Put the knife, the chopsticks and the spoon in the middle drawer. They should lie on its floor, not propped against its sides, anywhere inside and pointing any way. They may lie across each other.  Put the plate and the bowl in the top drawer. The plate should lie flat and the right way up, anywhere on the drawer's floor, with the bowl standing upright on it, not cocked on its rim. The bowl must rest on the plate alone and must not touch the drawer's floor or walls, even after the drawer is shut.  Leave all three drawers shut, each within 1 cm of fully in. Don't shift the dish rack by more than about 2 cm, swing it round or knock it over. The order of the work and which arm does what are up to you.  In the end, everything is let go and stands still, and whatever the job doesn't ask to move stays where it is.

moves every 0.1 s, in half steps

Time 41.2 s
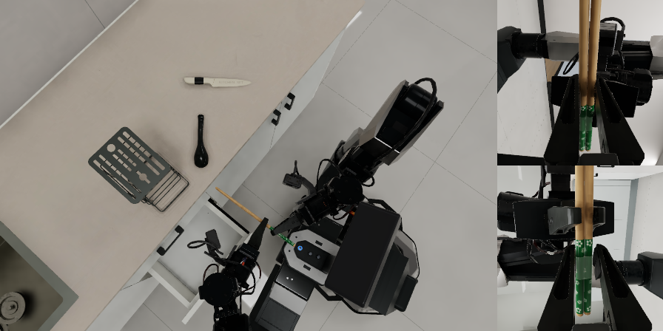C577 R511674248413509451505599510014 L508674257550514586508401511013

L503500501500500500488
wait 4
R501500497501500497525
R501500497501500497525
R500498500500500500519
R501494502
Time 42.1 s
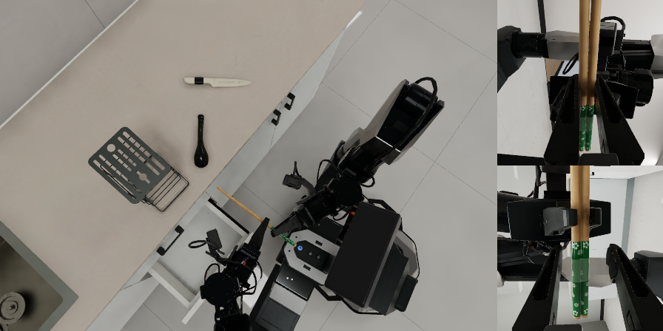C577 R511675248414511451506599511036 L509674257550514585508401511013

R526494516499502498500 L486508480496500497490
R551494530502502495500 L473516460491500496490
R548496550518506495500 L468558469473494487490
R531496565532512497500 L473592487460490478490
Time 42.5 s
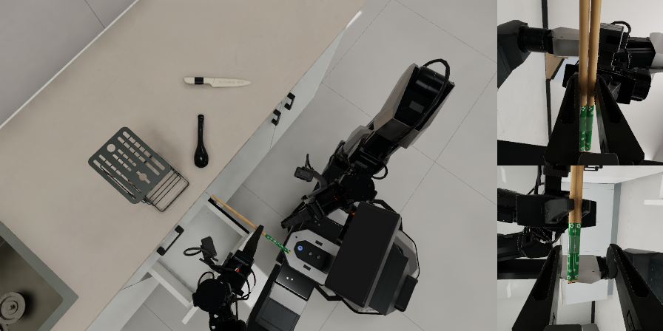C577 R518677255412519456511597521036 L505679253550519585503402520013

R489500566542518499500 L473620500449486474490
R456498558546520501500 L466628504447480475490
R436506564550524497500 L455624505449472479490
R433512568553522493500 L450624503451466482490
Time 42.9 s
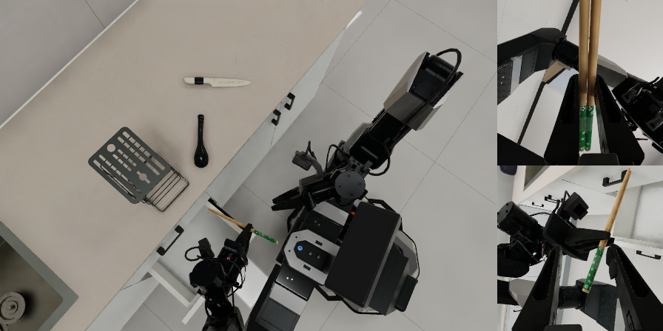C577 R511678267408532476516584551036 L498703254542540582482415550013

R433512572554520488500 L443622502453462488490
R434514577554520483500 L439620500455460491490
R436510582553516477500 L431616497458458497490
R438510585552514474500 L428612494462456499490
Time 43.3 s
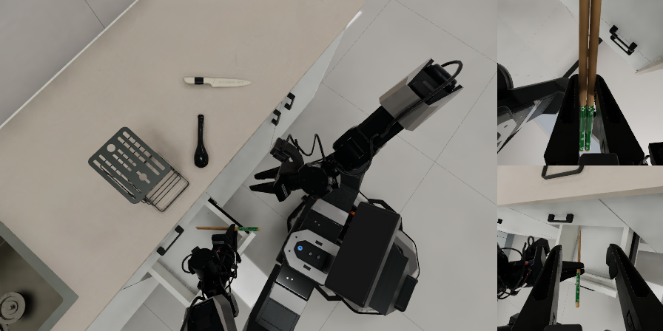C577 R499681282412548502531555578036 L486725254520562576462434565013

R438508594547510469500 L425608489464454505490
R440510598545506466500 L422606484464454509490
R440510611543504460500 L419600478467454515490
R438510617538500456500 L419596474470454515490
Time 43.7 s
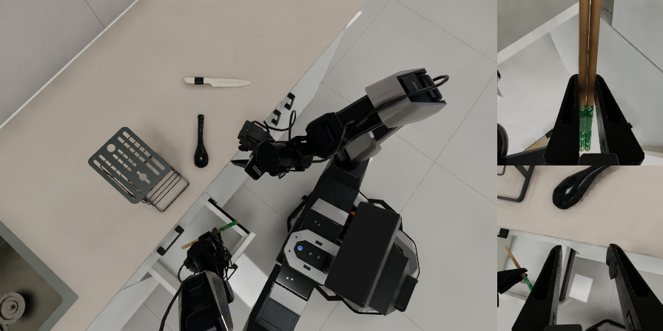C577 R489683299424563519540521589036 L472743252495577563447444564013

R437510628528496454500 L423592467470454520490
R438514635521492453500 L420584467472456525490
R440514643512488458500 L426586466473460527490
R440516643506484463500 L428590465474464529490
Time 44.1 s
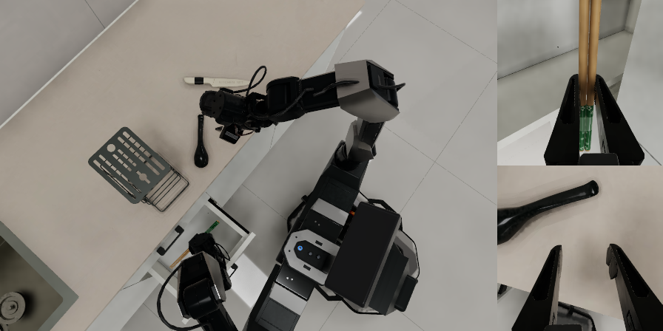C577 R477685326447581523529492595036 L454762245460584537437445555013

R444516645501482475500 L444606483483476520490
R446518644495478482500 L458618501491488509490
R456516630495480494500 L466624508495494503490
R462512616494482501500 L466620513
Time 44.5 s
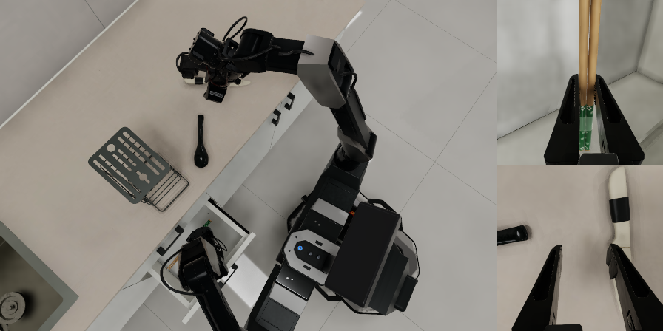C577 R467687349451586514512491599036 L447781246451582529437444554013

R477510586496486502500 L471604515
R479504569499490507500 L475588513
R491506536499494503500 L483566506
R499504512 L487548505
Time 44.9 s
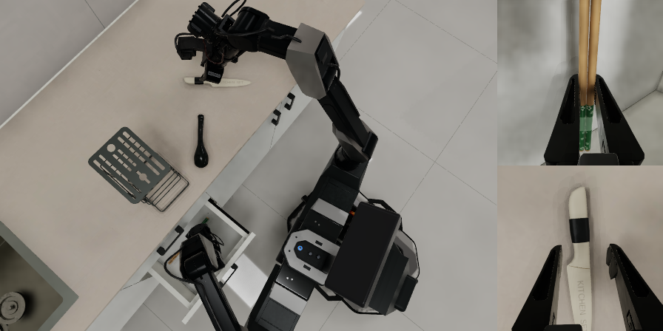C577 R464689362448585509504492600036 L442799249450582529437443553013

L491524500
L495510498
L496502497
L498502496
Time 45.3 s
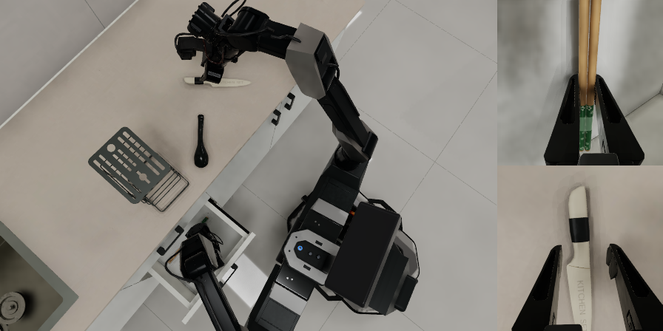C577 R464689362448585509504492600036 L441801249450582529437443553013

L498502496
L498502496
hold
hold
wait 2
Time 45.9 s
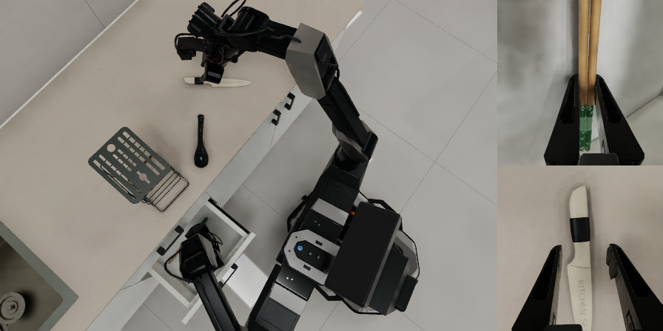C577 R464689362448585508504492600036 L441801249451582528437444553013

R491520500500498500500 L500500500500500500514
R481540498499494498500 L500500500500500500512
R480554497497494495500 L500498500500500500509
R479560497497498495500 L502498499
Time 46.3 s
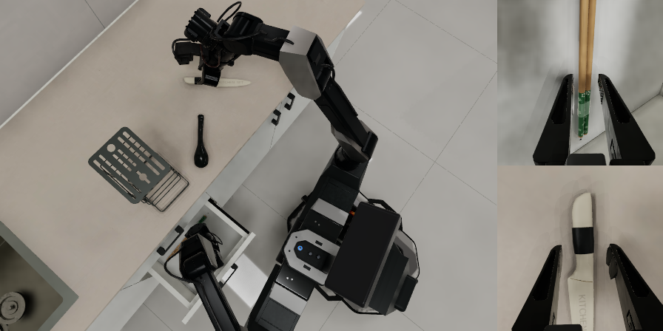C577 R461694362449586507501492600037 L441801249450582529437443553024

R479550499 L510472493500500500507
R484542499 L516446487500500500507
R491530500 L523404484
R496524502 L529376483
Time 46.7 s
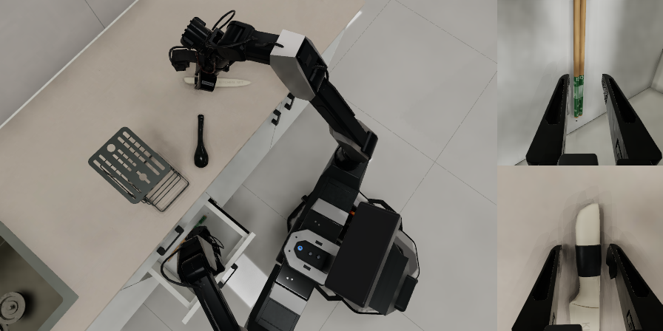C577 R458700361449586506500493600037 L444789245451583528436445553030

R498514501499500498463 L531372482
R500510500499500498463 L529382483
R501506502500500500477 L522410486
R501506502500502500478 L519432488
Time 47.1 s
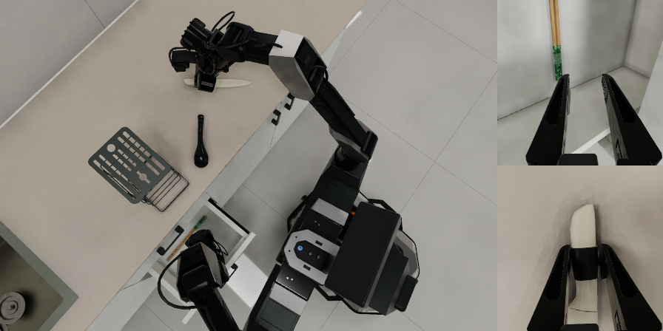C577 R457701361449586506500493600023 L448769243451582529437443553030

R503484501500502500478 L510464493
R503464501500500500478 L507488496
R496438502505500509490
R493424504506500517490
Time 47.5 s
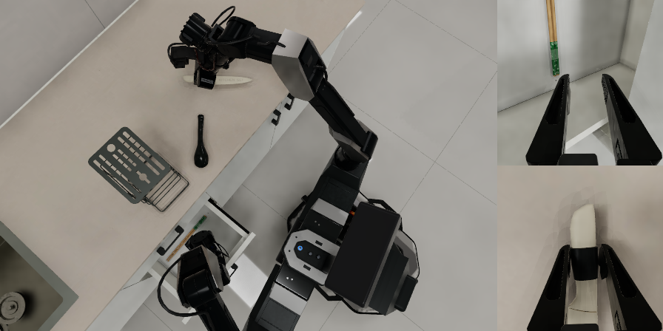C577 R458697361449586506500493600023 L449766242451582529437443552030

R496432502507500519490
R499440503506502517490
R503468501505502509490
R502486499
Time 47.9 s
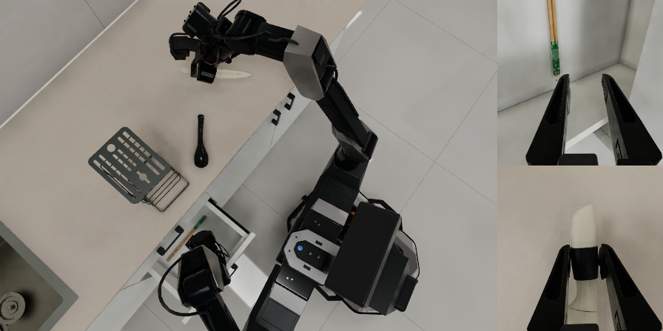C577 R457686362441580510501488599023 L449766242451582529437443552030

hold
hold
hold
hold
hold
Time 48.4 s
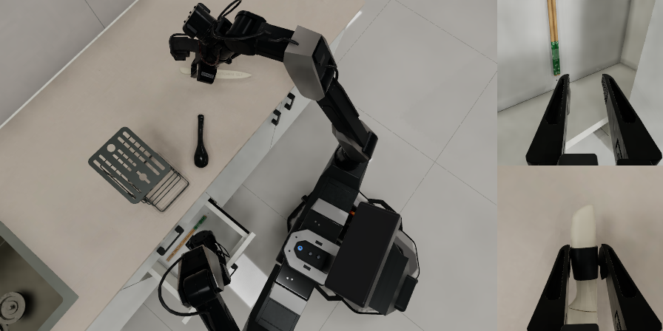C577 R458686361441580510501488599023 L449766242450582529437443552030

hold
hold
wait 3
R505498475494508501490 L512480505504510494512
R509494448489516501490 L523460511508518489512
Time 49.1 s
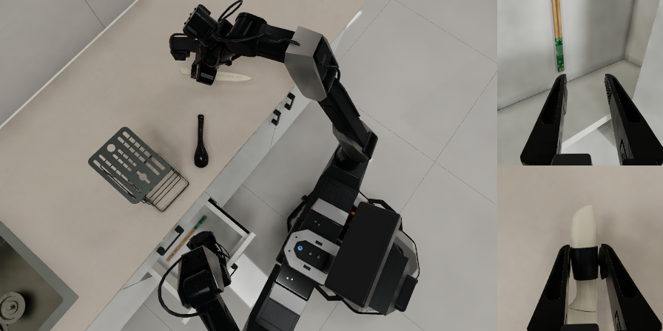C577 R458686361441580511505490599023 L450766242453583530437445554035

R515488407485522505490 L535430516513526486507
R519482383483526511490 L546416519517534485500
R529484364480526517490 L554402517523540484500
R532484360479526524490 L558398513526542485500
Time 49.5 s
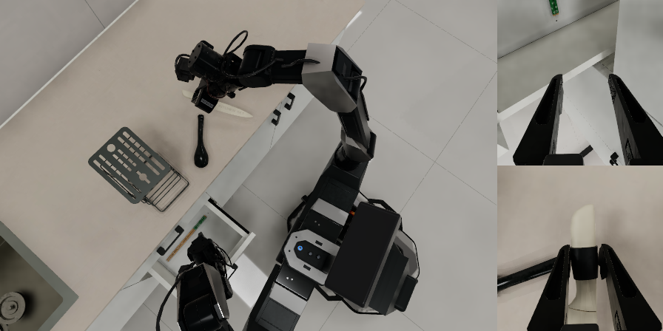C577 R461684337436576513529507595023 L463748246476582552447444564042

R538488359474524529490 L559396506528540488500
R541488356470520533490 L559396506529540492500
R545490363465514533490 L560396503531542495500
R546492366462508535490 L557396502534540496500
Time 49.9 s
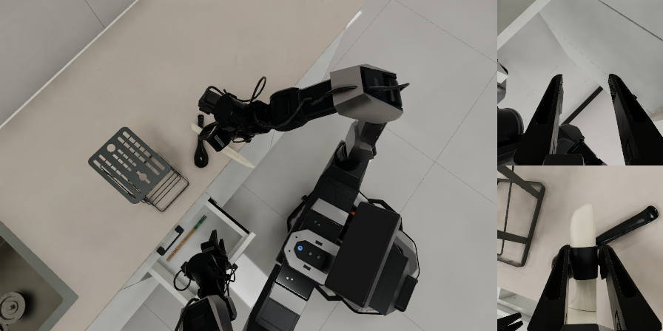C577 R467682310421561508539538584023 L476728248500570571463434565042

R548492379457506535490 L555398499535538498500
R552494382456500532490 L554398500537538502500
R555494391454498528490 L551398499539536505500
R555494396453494526490 L549398500539536507500
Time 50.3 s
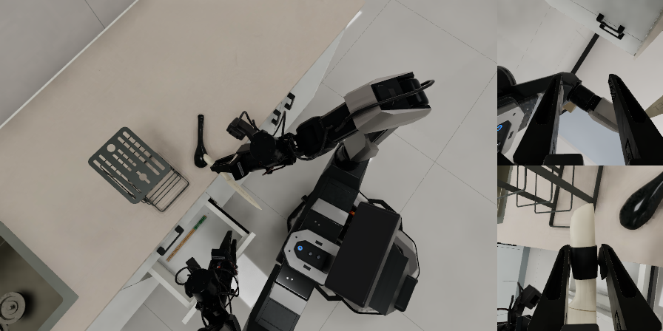C577 R476679288409542493528572564023 L488709247522551583480419555042

R558492403453490522490 L548398498541534510500
R563492407449488519490 L547396499542534512500
R565490415449486515490 L545398500540532513500
R566492419452482511490 L541398501541530515500
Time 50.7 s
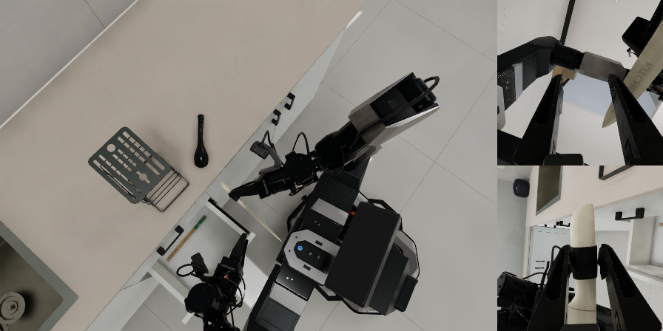C577 R486677272406525477515591538023 L496693247537533587495407537042

R559490432457482508490 L535408502539524514500
R554494443462482506490 L530420502533520512500
R542498459472486503490 L523438502525516510500
R533502468482488500490 L517448503522512507500
